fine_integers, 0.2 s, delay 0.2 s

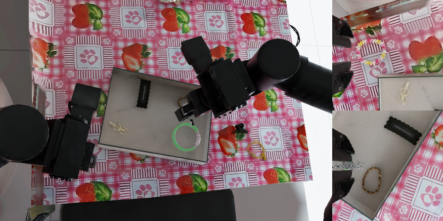R 321 -54 69, 0 0 -100, 34 -94 0, 15. L 217 238 77, 1 0 -100, -27 -96 0, 26. Camera 154 212 858, 21 -25 -95, -8 -97 23
32123,-5409,6881,30932,5404,61,1534,21702,23784,7657,-31091,4248,-104,2560

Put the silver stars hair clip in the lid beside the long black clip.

31579,732,6699,31313,2562,-19,0,21706,23773,7669,-31092,4257,-101,2438
